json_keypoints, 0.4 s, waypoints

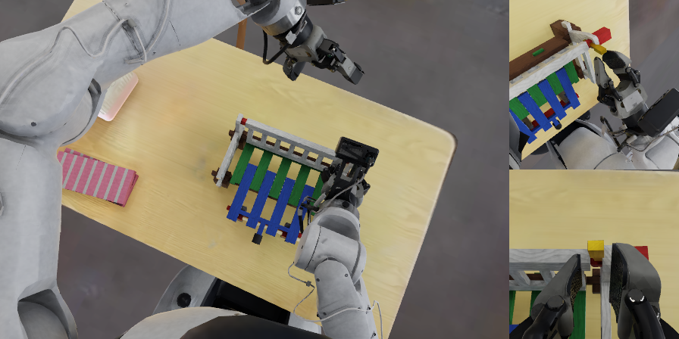R 461 -66 192, 86 2 -52, 3 -100 1, 21. L 551 42 329, 0 -64 -77, -17 -76 63, 119. Camera 204 42 920, 22 9 -97, 39 -92 0
{"right": {"points": [358.3, -68.7, 253.8, 460.4, -45.8, 191.4, 461.6, -87.1, 192.0]}, "left": {"points": [550.5, 118.6, 420.7, 538.9, -10.8, 372.4, 562.6, 94.2, 284.8]}}

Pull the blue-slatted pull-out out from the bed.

{"right": {"points": [327.6, -70.0, 271.9, 429.7, -46.8, 209.6, 431.0, -88.7, 210.3]}, "left": {"points": [550.4, 118.5, 420.7, 538.5, -11.3, 372.5, 562.7, 94.9, 284.3]}}
